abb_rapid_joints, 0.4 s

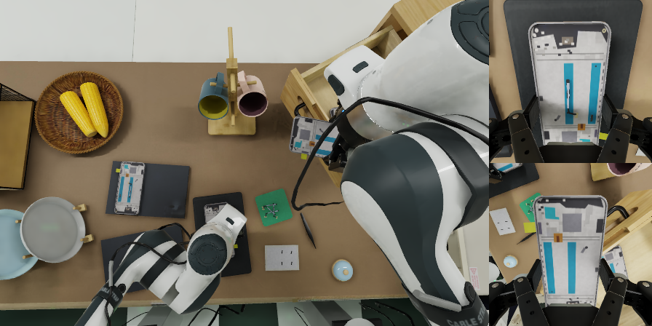R joints 9 18 13 -66 -3 83 -56, 593 -167 358, 0 1 -100, 98 -21 0, 76. L joints -29 1 -13 -136 1 138 -46, 392 78 38, 2 0 -100, 11 -99 0, 76. Camera 468 28 873, 16 -4 -99, -2 -100 3
T_ROB_R: MoveAbsJ [8.6,18.3,13.5,-65.5,-3.2,83.4,-56.0], vmax, fine, tool0;
T_ROB_R: g_MoveTo 75.6;
T_ROB_L: MoveAbsJ [-29.2,0.9,-12.7,-136.3,1.0,137.8,-45.7], vmax, fine, tool0;
T_ROB_L: g_MoveTo 75.9;

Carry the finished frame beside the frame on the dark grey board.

T_ROB_R: MoveAbsJ [14.9,6.3,15.5,-89.1,-0.9,94.9,-19.1], vmax, fine, tool0;
T_ROB_R: g_MoveTo 59.9;
T_ROB_L: MoveAbsJ [-22.9,0.4,-5.1,-131.9,-0.2,131.6,-24.2], vmax, fine, tool0;
T_ROB_L: g_MoveTo 60.3;
